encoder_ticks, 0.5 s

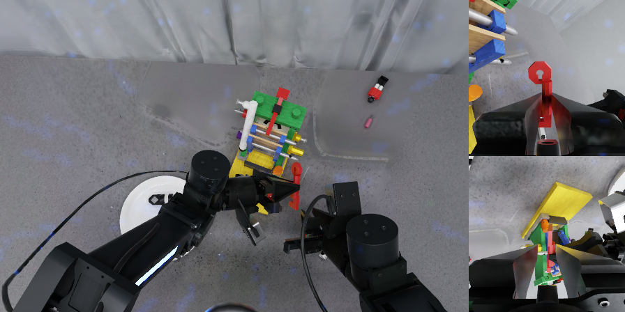R joints 16 77 31 1 -6 17, 320 -138 148, 61 29 -74, -13 95 27, 23. L joints -30 126 63 36 47 148, 376 -112 140, 15 -94 -32, -53 -34 77, 11. Camera 235 0 768, 31 -1 -95, -2 -100 0
2235,2926,2397,2059,1982,2239,23,1707,3487,2768,2458,2586,3731,11

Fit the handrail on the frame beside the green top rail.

2239,2968,2398,2104,1982,2246,23,1707,3495,2773,2479,2605,3777,0
